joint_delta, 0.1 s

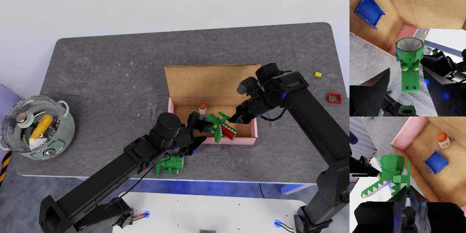R joints 20 103 89 -67 -43 -19, 302 -75 184, -12 68 -73, 63 -51 -58, 5. L joints -42 75 53 -13 17 -93, 258 7 198, 40 -74 -55, 47 -35 81, 57. Camera -13 2 944, 40 14 -91, 4 -99 -13

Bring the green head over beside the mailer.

R500498501498496500495 L495528508532497494501
